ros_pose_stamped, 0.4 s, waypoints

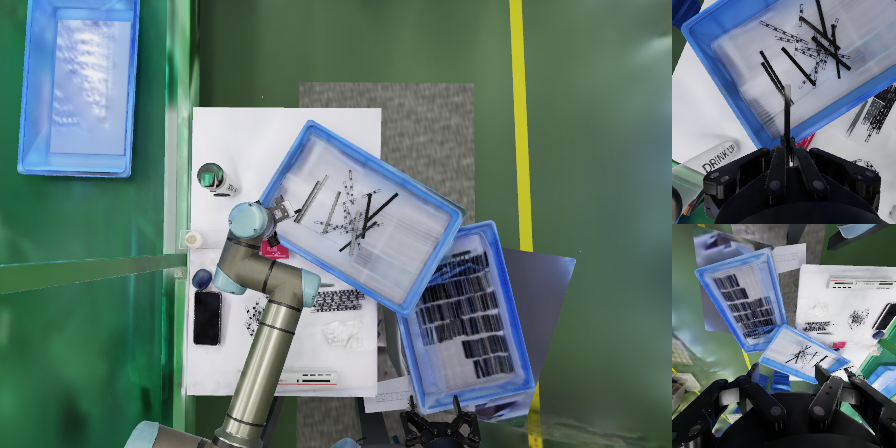R 379 -277 435, 48 -2 -88, 1 100 -1, 88. L 750 111 159, 0 0 -100, -89 -45 0, 8. Camera 707 -73 1323, 4 0 -100, 0 -100 0
right_pose: {position: {x: 0.3787, y: -0.2774, z: 0.4351}, orientation: {x: 0.004, y: 0.969, z: -0.007, w: 0.248}}
right_gripper: {position: 0.0876}
left_pose: {position: {x: 0.7501, y: 0.1111, z: 0.1593}, orientation: {x: -0.852, y: 0.524, z: -0.002, w: 0.002}}
left_gripper: {position: 0.0079}

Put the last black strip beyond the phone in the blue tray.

left_pose: {position: {x: 0.7880, y: 0.0382, z: 0.0927}, orientation: {x: -0.914, y: 0.405, z: 0.001, w: 0.000}}
left_gripper: {position: 0.0000}
